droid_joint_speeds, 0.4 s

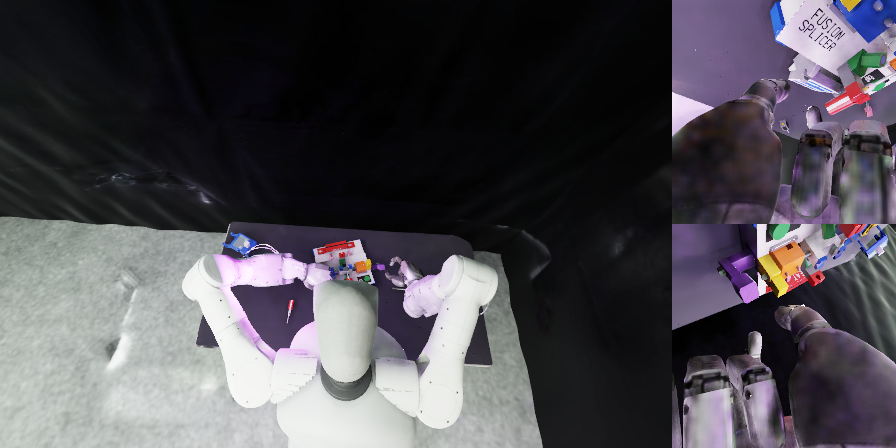R joints 128 -16 -88 114 27 -60 40, 461 -169 151, 37 60 -71, -86 51 -2, 26, tips -39 -77 199, -35 -109 197, -18 -75 99, 1 -78 91, 19 -87 80. L joints 117 -39 -57 101 -121 -37 14, 363 66 122, 9 -32 -94, 19 -92 33, 30, tips -44 76 197, -42 114 197, -17 75 101, 3 76 93, 21 82 84. Camera -86 36 1324, 53 2 -85, 8 -100 2

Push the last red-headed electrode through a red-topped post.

[0.00, 0.00, 0.00, 0.00, 0.00, 0.00, 0.00, 0.71, 0.000, 0.000, 0.000, 0.000, 0.000, 0.000, 0.000, 0.000, 0.000, 0.000, 0.000, 0.000, 0.000, 0.000, 0.000, 0.06, -0.06, -0.09, -0.01, -0.06, -0.02, 0.14, 0.65, 0.000, 0.000, 0.000, 0.000, 0.000, 0.000, 0.000, 0.000, 0.000, 0.000, 0.000, 0.000, 0.000, 0.000, 0.000]
